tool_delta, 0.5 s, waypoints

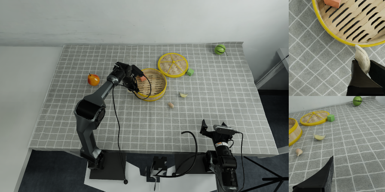R 350 828 274, 7 40 91, 99 10 -13, 100. L -85 824 492, 10 99 11, 68 1 -73, 20. Camera 942, -1 88 47, 100 1 0

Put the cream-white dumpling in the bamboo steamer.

R500500500 L567495532505500455480
